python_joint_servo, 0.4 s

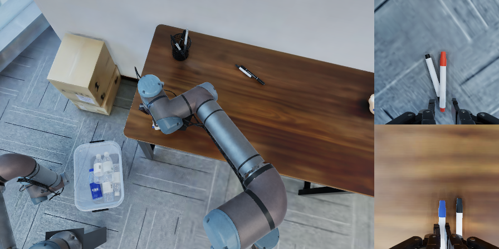R joints 115 -70 86 -106 -91 -136, 510 -32 775, 0 0 -100, -32 -95 0, 9. L joints 114 9 90 -197 -89 -8, 396 736 46, 12 8 -99, -54 84 0, 26. Camera 138 -74 1854, 28 -8 -96, -10 -99 5
right.servo_j([1.998, -1.227, 1.508, -1.856, -1.580, -2.375])
right.gripper.move(0.009)
left.servo_j([1.983, 0.156, 1.575, -3.437, -1.547, -0.141])
left.gripper.move(0.026)

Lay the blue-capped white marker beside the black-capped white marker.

right.servo_j([1.997, -1.210, 1.535, -1.898, -1.580, -2.377])
right.gripper.move(0.000)
left.servo_j([1.983, 0.205, 1.520, -3.430, -1.547, -0.141])
